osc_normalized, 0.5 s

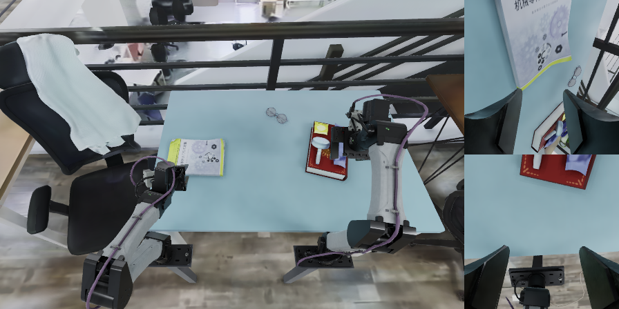R 271 -341 276, 47 -3 -88, -6 -100 0, 82. L 291 233 125, 79 1 -62, 62 -3 79, 48. Camera -181 30 974, 55 1 -84, 1 -100 -1

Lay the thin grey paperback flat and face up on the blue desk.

[0.000, 0.000, 0.000, 0.000, 0.000, 0.000, -0.90, 0.003, 0.005, -0.001, 0.005, 0.001, 0.009, -0.09]
